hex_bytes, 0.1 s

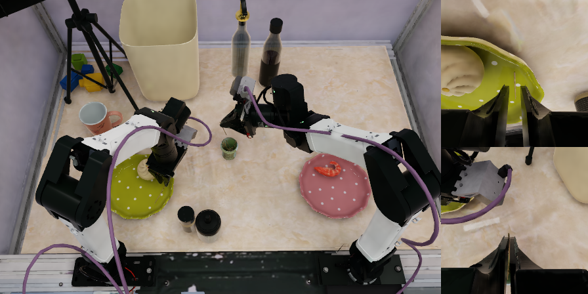R 0 791 502, -93 28 24, 25 1 97, 0. L -163 910 396, 1 100 4, 89 1 -45, 11. Camera 953, -1 88 48, 100 1 0

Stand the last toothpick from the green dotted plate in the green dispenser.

7F68018047FF8067FAFFF800800800800800800E23
